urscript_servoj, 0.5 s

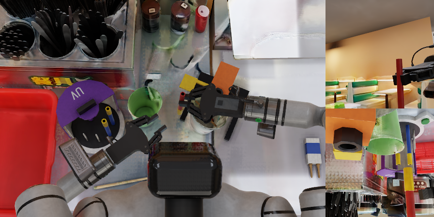R joints 4 107 -83 -110 -79 -77 -65, 277 -13 297, 21 96 -21, -98 22 0, 11. L joints 31 -108 114 91 43 64 -54, 239 49 239, 57 -81 11, -82 -58 -2, 27. Camera -62 38 1220, 33 0 -95, -1 -100 0
servoj([0.0753, 1.8690, -1.4448, -1.9155, -1.3742, -1.3501, -1.1353]) # right
rq_move(214) # right
servoj([0.5389, -1.8936, 1.9832, 1.5930, 0.7475, 1.1187, -0.9411]) # left
rq_move(149) # left

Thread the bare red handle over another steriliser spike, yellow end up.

servoj([0.0753, 1.8693, -1.4452, -1.9157, -1.3726, -1.3498, -1.1349]) # right
rq_move(255) # right
servoj([0.5147, -1.9650, 2.0000, 1.5401, 0.7423, 1.1225, -0.9062]) # left
rq_move(146) # left
